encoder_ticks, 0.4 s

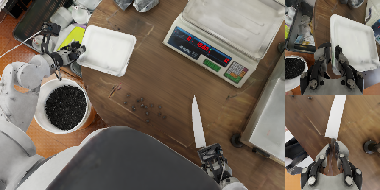R joints -130 -30 98 -133 -52 -17 36, 253 -205 58, 39 51 -77, 80 -61 1, 13. L joints 112 -82 -120 -113 34 -8 -50, 347 383 62, 78 -20 -59, 21 -81 55, 10. Camera 184 16 991, 14 8 -99, 52 -85 0
567,1702,3163,531,1453,1855,2463,13,3318,1120,687,760,2433,1955,1477,10

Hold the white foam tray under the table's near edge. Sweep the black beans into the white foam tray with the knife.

673,1715,3051,537,1395,1852,2459,0,3424,1096,644,716,2407,1879,1486,0
